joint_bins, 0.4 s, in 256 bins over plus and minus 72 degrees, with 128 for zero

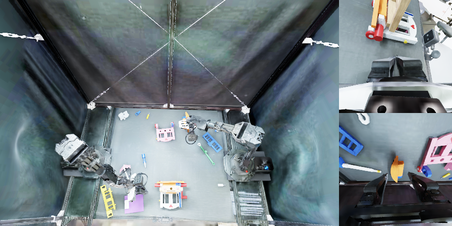R joints -32 11 19 -15 51 -116, 256 -140 75, 26 2 -96, -7 100 0, 60. L joints -36 4 57 -39 -29 -4, -175 120 54, -21 -77 -60, -94 -2 35, 0. Camera -262 9 1215, 47 -1 -88, 2 -100 2

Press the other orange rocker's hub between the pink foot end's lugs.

127 134 129 127 120 129 254 128 128 128 128 128 128 0
